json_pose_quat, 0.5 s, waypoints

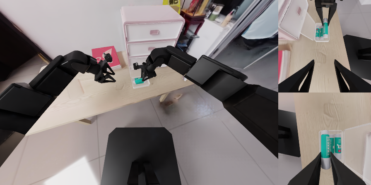R 561 -11 73, -8 38 -92, 97 23 1, 24. L 525 168 130, 15 -62 -77, -97 -24 0, 54. Base. Camera 217 23 483, 50 -1 -87, -1 -100 1
{"right": {"position": [0.561, -0.011, 0.073], "rotation": [0.155, -0.608, -0.768, -0.128], "gripper": 0.024}, "left": {"position": [0.525, 0.168, 0.130], "rotation": [0.211, 0.740, -0.580, 0.266], "gripper": 0.054}, "base": [0.000, 0.000, 0.000]}

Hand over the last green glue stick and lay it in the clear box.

{"right": {"position": [0.558, -0.020, 0.046], "rotation": [0.152, -0.608, -0.769, -0.126], "gripper": 0.014}, "left": {"position": [0.525, 0.169, 0.129], "rotation": [0.217, 0.738, -0.579, 0.268], "gripper": 0.055}, "base": [0.000, 0.000, -0.001]}
